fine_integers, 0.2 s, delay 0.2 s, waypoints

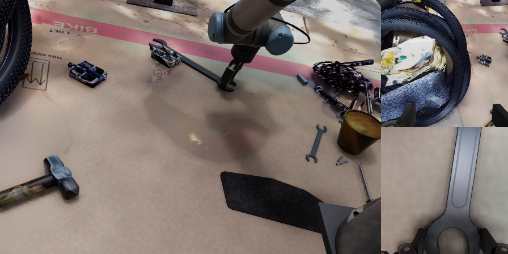R 800 -294 17, 6 15 -99, 90 -43 -1, 66. L 368 441 749, 48 -1 -88, -1 -100 0, 87. Camera -237 -61 708, 75 -11 -66, 3 -98 20
79998,-29361,1685,-25763,-16203,-2010,6624,36800,44062,74862,30423,-177,7699,8736

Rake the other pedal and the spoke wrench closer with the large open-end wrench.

77987,-28957,2091,-25817,-16135,-2032,2560,36801,44063,74864,30423,-178,7700,8743
